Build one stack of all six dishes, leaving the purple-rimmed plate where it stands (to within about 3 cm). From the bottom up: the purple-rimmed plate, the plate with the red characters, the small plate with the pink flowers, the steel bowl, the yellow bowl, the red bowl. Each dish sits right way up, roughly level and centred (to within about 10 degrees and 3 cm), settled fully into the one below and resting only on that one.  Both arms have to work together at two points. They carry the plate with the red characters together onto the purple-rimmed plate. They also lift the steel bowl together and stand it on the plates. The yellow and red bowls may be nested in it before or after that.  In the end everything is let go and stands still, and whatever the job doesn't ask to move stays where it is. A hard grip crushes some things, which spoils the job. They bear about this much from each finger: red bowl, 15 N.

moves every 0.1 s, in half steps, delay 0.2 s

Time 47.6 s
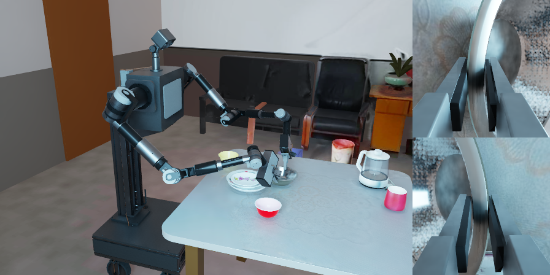C521 R586712663547573549466567433009e465685618 L602712695489572432468433433010e542668802 E500546

R456430487 L454432490
R456430489 L453432491
R477460493 L473462494
R494490496 L495492497
R500500500
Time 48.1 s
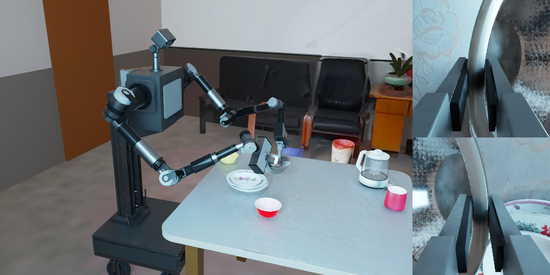C521 R577695661547573549466566433009e464684614 L593695693490572432468433433010e541669803 E500546

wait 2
R487500498 L489502497
R475504496 L477504495
R479504494 L478504497
R479504494 L478504497
R475504494 L475504494
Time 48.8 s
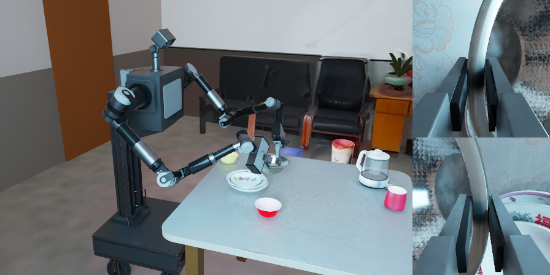C521 R573695660548573549467566433009e461686612 L590695692490572431468432434010e540671804 E500546

R477504495 L477504495
R479504494 L477506495
R477506493 L473506494
R479506494 L478504497
R477504495 L478504497
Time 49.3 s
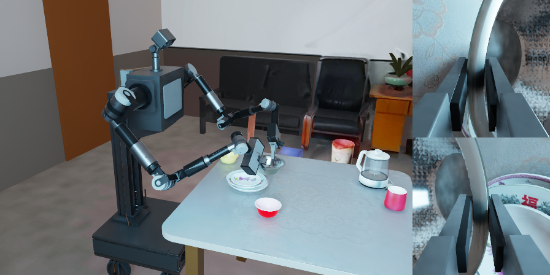C521 R567696659548573549467567433009e456689610 L583696691490572431468432434010e537675804 E500546

R475504494 L475504494
R479504494 L479504494
R479504494 L477504495
R475504494 L473504494
R477504495 L477504495
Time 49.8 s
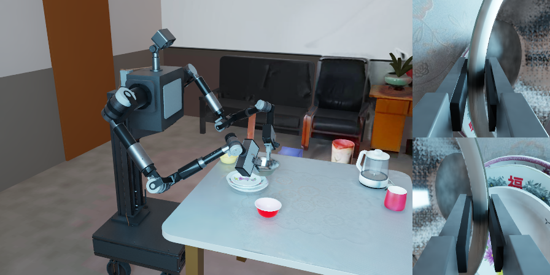C521 R561697658548573549467567433009e451691609 L577697689490572431467432434010e534678805 E500546

R479506494 L478504497
R477504495 L475506496e495508510
R479504494 L477506495e497506509
R477504495 L478504497
R475504494 L475504496
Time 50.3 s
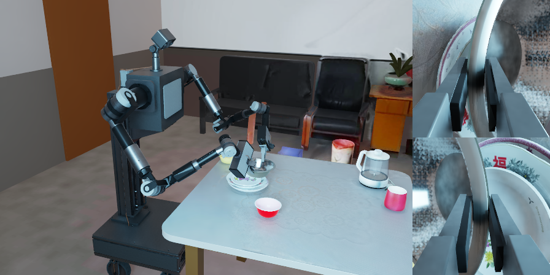C521 R554698656547573549467566433009e446694607 L571699688490572432468433434010e532681805 E500546

R479504494 L477504495
R479506494 L477504495
R477506495 L477506495
R479506494 L479506494
R488504496 L487504498
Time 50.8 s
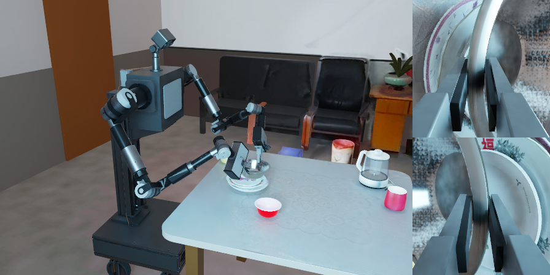C521 R548700655548573549467567433009e441696605 L565700687490572432467433434010e529684806 E500546

R491506497 L489506499
R489508497 L486508496
R486508496 L486508496
R488508496 L487506498
R491506499 L491504499e503500508
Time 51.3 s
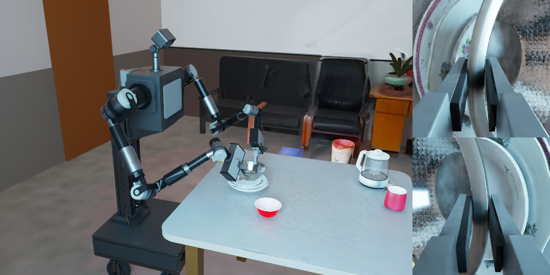C521 R544701654547573549467567433009e436697605 L561702686490572432468433434010e527686806 E500546

R493506498 L493506498e503498509
R495508497 L494508500
R496508499 L494508500
R496506499 L493506498
R496506499 L495506497
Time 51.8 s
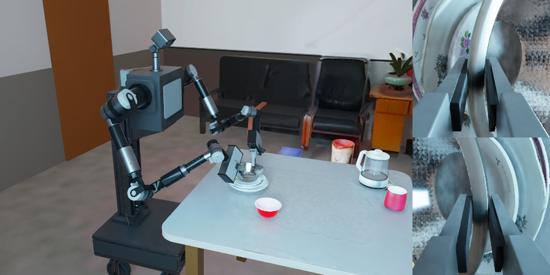C521 R542703654547573549467567433009e433698604 L559703685490572432467433434010e527686807 E500546

R496506499 L496506499
R495506497 L496504499
R496506499 L496506499
R497504499 L497504499
R499504498 L497504499
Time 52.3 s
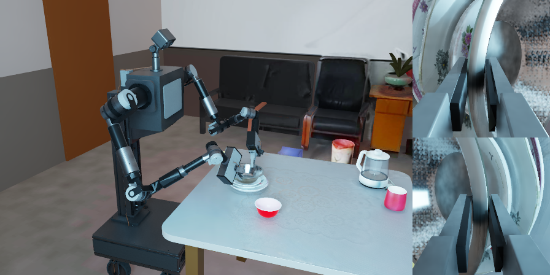C521 R541705654547573549467567433009e431699604 L557705685490572432468433434010e526687807 E500546

R500506500 L498506501
R500506500 L500506500
R500506500 L500506500
R500508500 L500508500
R500506500 L500506500
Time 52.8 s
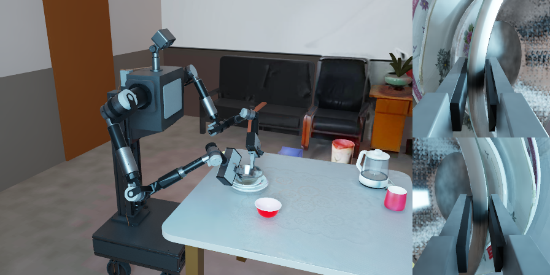C521 R541707654547573549467567433009e430699604 L557707685490572432467433434010e525688807 E500546

hold
hold
hold
hold
R501498502500500500514 L499498498500500500514
R501498504500500500513 L499496496500500500514
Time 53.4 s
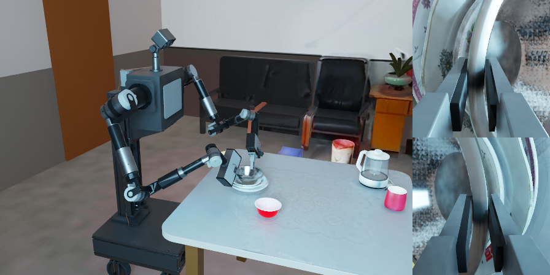C521 R541708653547573549467567433009e430700604 L557708685490572432467433434010e525688808 E500546

R497490497 L499490504
R491482492 L500484513
R484470482 L504470524
R474458473 L508458537
R477438457 L515436546
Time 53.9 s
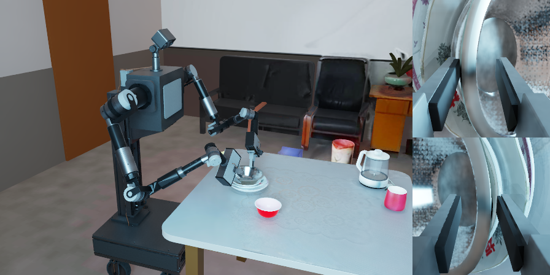C521 R539706652547573549466566433022e430699603 L556705687489572432467433434023e526688809 E500546

R482422445 L520422552
R485420444 L522420554500498500540
R486422446 L522422552500498500540
R494456468 L513456527499500498532
R501488491 L506488504499500498519
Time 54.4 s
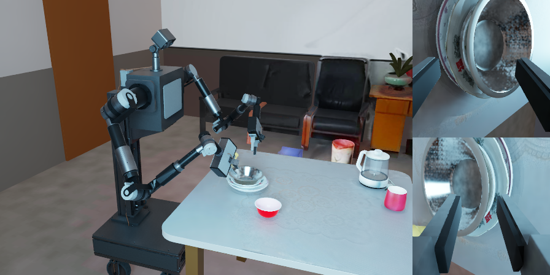C521 R533688640547573549466566434022e432694595 L560687700489572432467433434057e532684815 E500546

hold
hold
hold
R503506516501500502500e506502506
R511522559500498506500e523506524
R515540615499496511500e543508547
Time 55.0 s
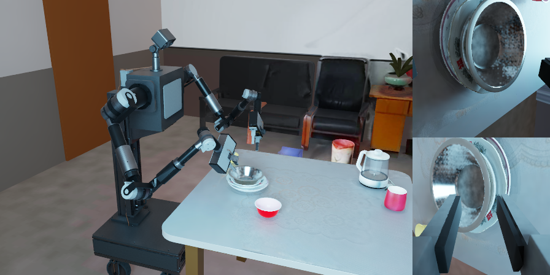C521 R533683637548573549466567434022e434691592 L562683702490572431467433434082e534682816 E500546

R515550664496492514500e558510565
R506554700494490515500e570506582
R494550721491488511500e574502593
R477546725485486507500e573494598
R464538713483488499500e566488596
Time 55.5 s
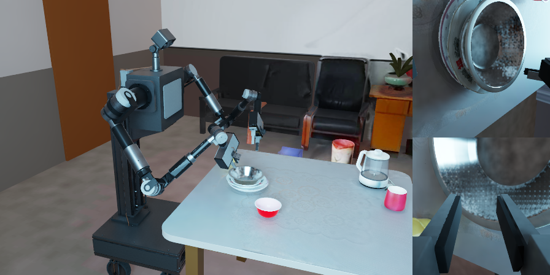C521 R535697677536580548461560430022e447694609 L562683702490572431466433434082e534682816 E500546

R454530690484488495500e555486589
R454520657487488492500e545482578
R462512614490490491500e532484559
R476506565494494496500e520490535
R489502525e509494514
